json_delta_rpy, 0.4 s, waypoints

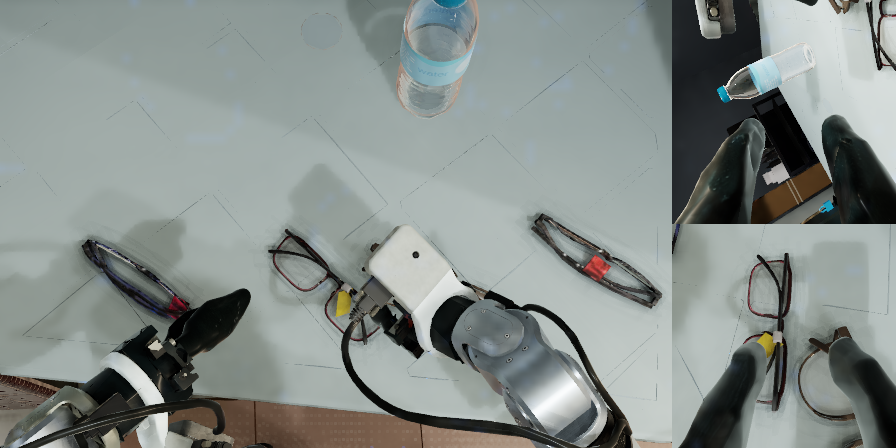R 333 -6 64, 53 52 -67, 68 -73 -2, 31. L 300 118 166, 60 -71 -37, 2 48 -88, 30. Camera 158 48 847, 29 -3 -96, -9 -100 0

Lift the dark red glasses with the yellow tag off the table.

{"right": {"position": {"x": 1.4, "y": 20.4, "z": -12.7}, "rotation": {"roll": -1.3, "pitch": 0.7, "yaw": -2.5}, "grip": 0.45}, "left": {"position": {"x": -0.1, "y": -0.1, "z": -0.1}}}
